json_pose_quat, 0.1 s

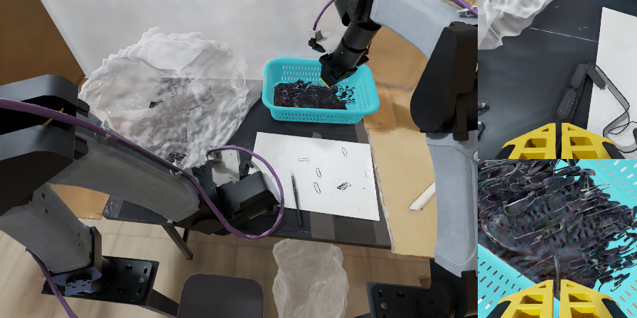R 503 -155 94, 21 16 -97, 63 -78 1, 1. L 228 67 22, 77 1 -64, 14 -98 16, 0. Camera -83 -2 561, 57 10 -82, 10 -99 -5
{"right": {"position": [0.503, -0.155, 0.094], "rotation": [0.039, -0.934, -0.333, -0.125], "gripper": 0.001}, "left": {"position": [0.228, 0.067, 0.022], "rotation": [0.043, 0.900, 0.100, 0.423], "gripper": 0.000}}

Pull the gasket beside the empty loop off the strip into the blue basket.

{"right": {"position": [0.511, -0.161, 0.056], "rotation": [0.043, -0.933, -0.340, -0.111], "gripper": 0.000}, "left": {"rotation": [0.042, 0.900, 0.099, 0.423]}}
